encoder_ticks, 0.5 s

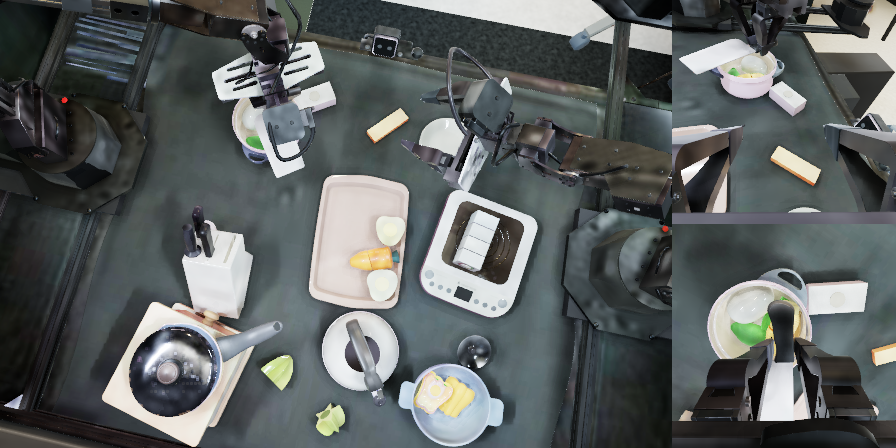R joints 22 2 23 0 63 82, -135 -150 108, 0 1 -100, -49 87 1, 17. L joints -18 -12 52 -5 -14 -6, -123 71 153, -26 -86 -45, -97 21 15, 61. Camera 160 13 759, -18 -4 -98, -22 98 0
2296,2076,2310,2052,2765,2986,17,1839,1916,2644,1996,1884,1979,61

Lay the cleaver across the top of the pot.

2345,2074,2361,2051,2729,2969,1,1839,1916,2644,1996,1884,1979,61
